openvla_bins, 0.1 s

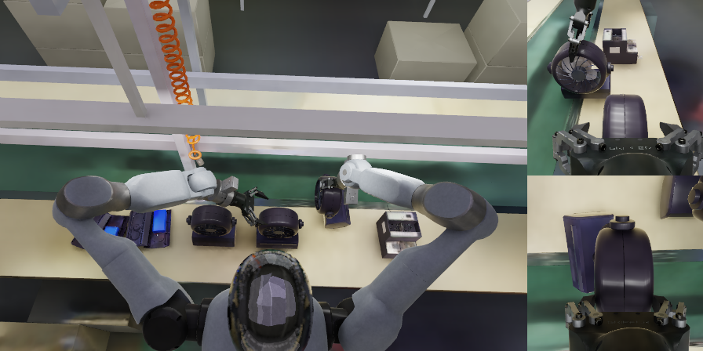R 270 49 1284, -8 19 98, -100 -6 -7, 79. L 18 133 1182, 75 35 56, -2 86 -52, 101. Camera 1341, 2 -51 -86

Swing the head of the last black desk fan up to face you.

128 128 128 128 128 128 96 128 128 128 128 128 128 254
